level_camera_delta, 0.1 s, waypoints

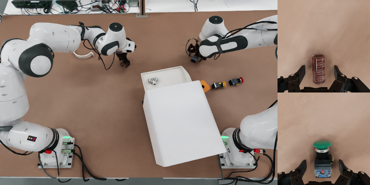R 375 1017 636, 0 100 -1, 81 0 -59, 78. L -131 1018 605, 1 100 -2, 62 -2 -79, 70. Camera 1035, -2 94 35, 100 2 0

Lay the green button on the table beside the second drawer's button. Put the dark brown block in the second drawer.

R500500500501501500501 L503501507502497502499
